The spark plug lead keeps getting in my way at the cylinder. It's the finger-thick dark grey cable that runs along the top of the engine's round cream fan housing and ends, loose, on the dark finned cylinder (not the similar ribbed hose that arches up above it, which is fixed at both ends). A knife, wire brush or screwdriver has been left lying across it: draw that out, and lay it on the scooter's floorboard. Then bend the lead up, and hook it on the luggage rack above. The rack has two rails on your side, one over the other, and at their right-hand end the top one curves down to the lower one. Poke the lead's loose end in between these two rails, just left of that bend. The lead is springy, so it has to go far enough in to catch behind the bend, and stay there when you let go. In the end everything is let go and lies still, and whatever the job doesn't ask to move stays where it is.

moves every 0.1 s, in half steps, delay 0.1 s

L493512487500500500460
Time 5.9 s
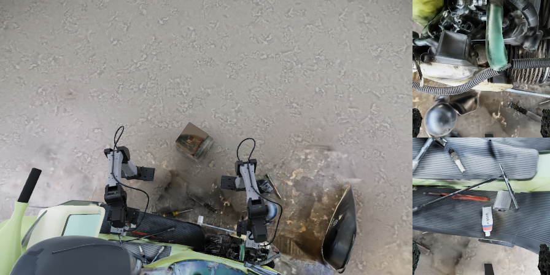C577 R397884231494588454401498510094 L548882215495586449401500510094

L488524475498500500460
L480540457496500500465
L475546442494498501486
L474540434490496501493
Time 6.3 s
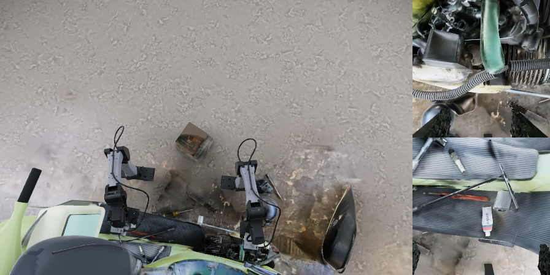C577 R397884231494588454401498510094 L546886213494587451401499512049

L476536430488496501500
L483526439488494499500
L488518449488494499500
L493506462490494499500
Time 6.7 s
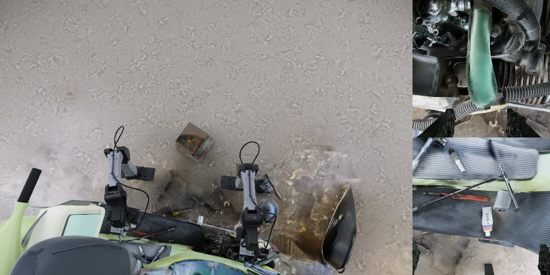C577 R397884231494588454401498510094 L542894205493586450401499512042

L498500474492496501500
L498498482494496501500
L499498488
L499500490
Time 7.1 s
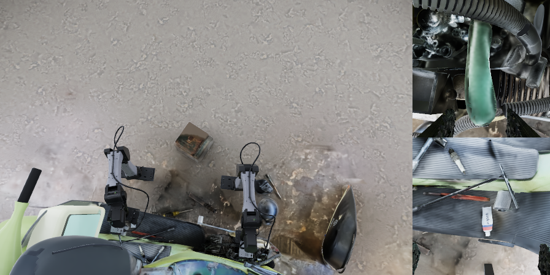C577 R397884231494588454401498510094 L541895203494585448401499511042

L499500492
L498502494
L498502496
hold
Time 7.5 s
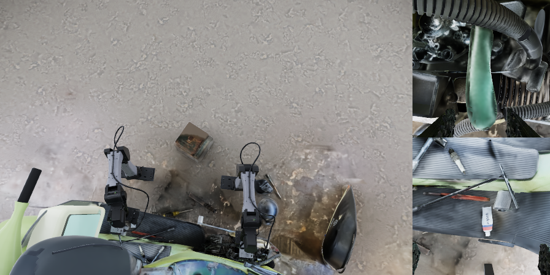C577 R397884231494588454401498510094 L541895202494584447400499510042

hold
hold
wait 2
L499516490
L498532480
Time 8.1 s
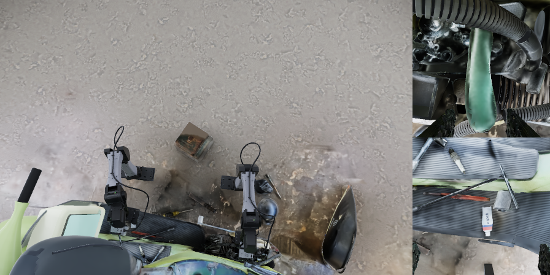C577 R397884231494588454401498510094 L541895201494584446400499509042

L498540474
L497538470
L498518476496500500460
L499502484494500501460
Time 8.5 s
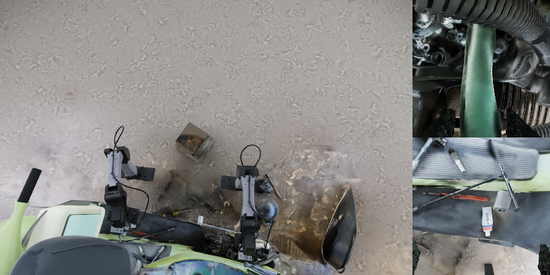C577 R397884231494588454401498510094 L541902199494586449400499510036

L499494488494500501472
L499494488494500501472
L499494488494500501472
L499494490494500501490
L499494488494500501490
L499496490
L499494490
L499494490
L499494490
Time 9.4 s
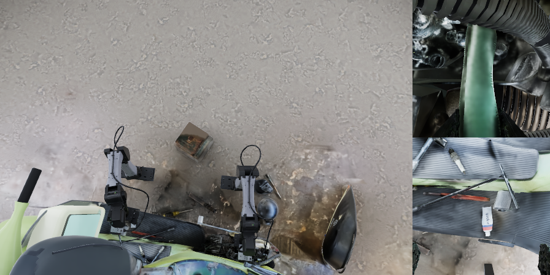C577 R397884231494588454401498510094 L541903198494586449400499510029

L499494490
L499494490
L499494490
L499494490
L499494490
L499494490
L499494490
L500484502
L501474512
L505466538494500501490
L508458566492500501490
L510450595492502501490
L512450615494502501490
L515460627
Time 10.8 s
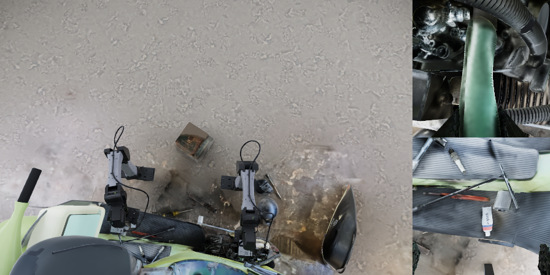C577 R397884231494588454401498510094 L541897204494581442400500509029

L515474635508502499490
L511486634512504501490
L507492630512504503490
L501496612512506503490
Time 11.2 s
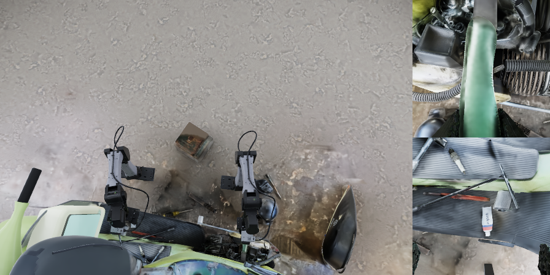C577 R397884231494588454401498510094 L544889218497578437400502507029

L498502597514506503490
L494508571516508503490
L492512553514508503490
L492508543512506503490
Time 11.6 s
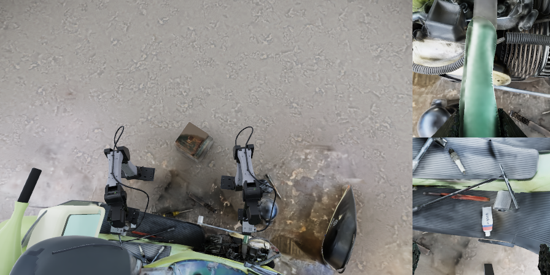C577 R397884231494588454401498510094 L545888227497579438400502507029

L491504539510506503490
L493504539508506503490
L493504537508506503490
L495502533506504503490
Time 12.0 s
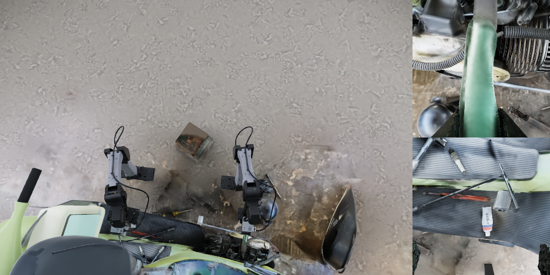C577 R397884231494588454401498510094 L545889228496580440400501509029

L494500527506504501490
L495500516
L499498508
L500496502
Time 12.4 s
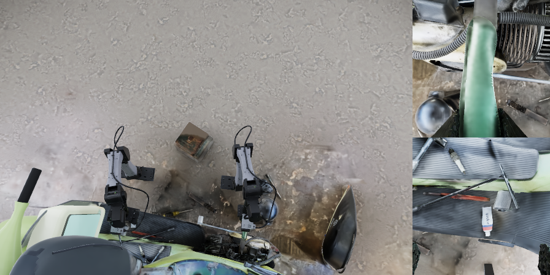C577 R397884231494588454401498510094 L544889232494581442401500510029

hold
L502496498
hold
hold
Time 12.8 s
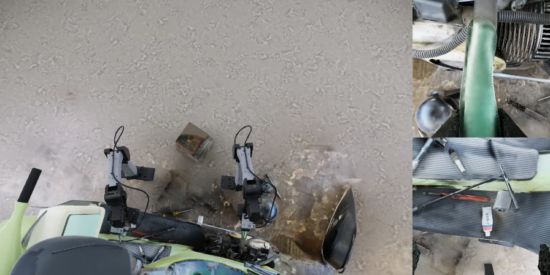C577 R397884231494588454401498510094 L544889232494581442401500511029

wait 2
L479498512494506502490
L456494528486514503490
L424494549478524506490
L403500560474530506490
L391514545481534508490
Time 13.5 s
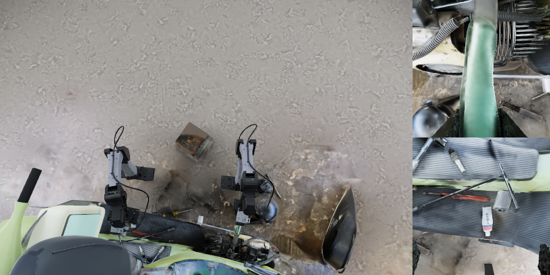C577 R397884231494588454401498510094 L535887239484576438403500525029

L388520523483532507490
L377536492488532505490
L362540478488536505490
L350542464491538507490
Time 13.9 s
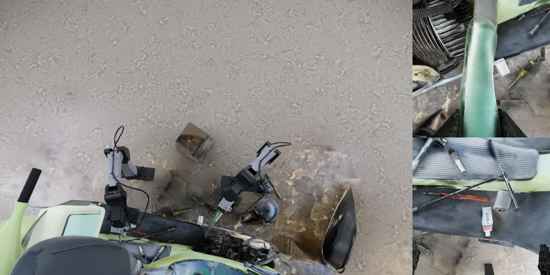C577 R397884231494588454401498510094 L517890249462573443416499555029

L334546462491546509490
L326556462491552511490
L321560469491560513490
L325568467489558515490
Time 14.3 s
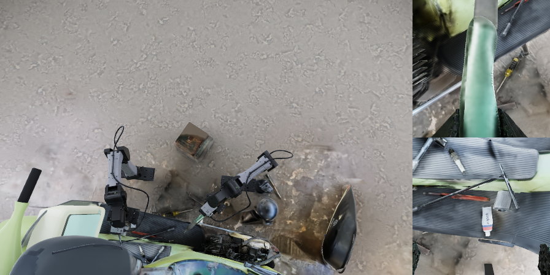C577 R397884231494588454401498510094 L493902245452575455432500573029

L324574465489558517490
L330580464489556517490
L334580462488554519490
L338582463488552519490
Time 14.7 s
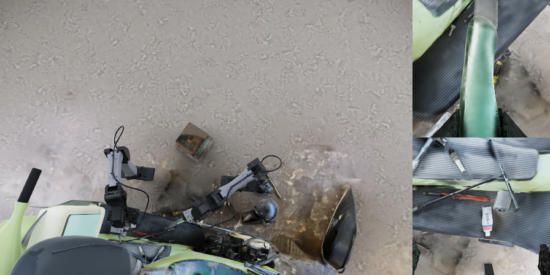C577 R397884231494588454401498510094 L470918239443577471453498588029

L342584463490552519490
L355576466490548519490
L361558466488544521490
L387544473488534523490
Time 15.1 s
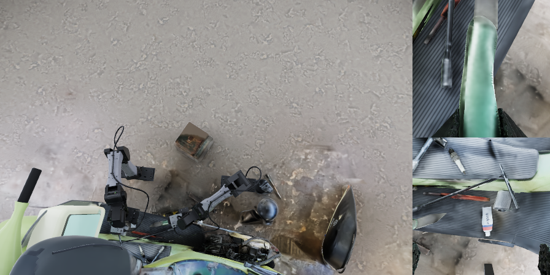C577 R397884231494588454401498510094 L451937233438577487474496596029

L412544481488526521490
L441554491491516517490
L455562494493510513490
L467554495493506513490
